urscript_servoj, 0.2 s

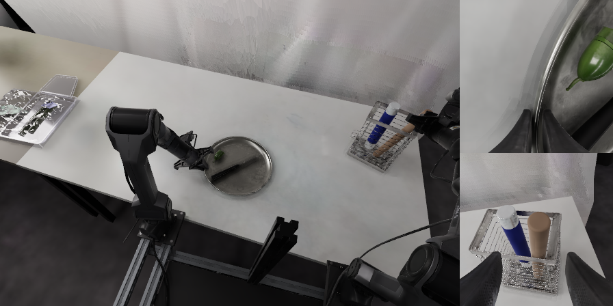R joints -14 74 -67 17 33 -14, 389 -367 336, 84 -8 -53, -14 -99 -7, 51. L joints 20 100 -30 -60 39 43, 245 246 20, 18 -48 -86, 38 -77 51, 8. Camera -183 20 833, 53 16 -83, 30 -95 1
servoj([-0.2480, 1.2863, -1.1777, 0.2972, 0.5725, -0.2448]) # right
rq_move(122) # right
servoj([0.3473, 1.7386, -0.5175, -1.0475, 0.6762, 0.7450]) # left
rq_move(233) # left

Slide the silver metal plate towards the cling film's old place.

rq_move(121) # right
servoj([0.4870, 1.7508, -0.5742, -0.9534, 0.7071, 0.7749]) # left
rq_move(255) # left
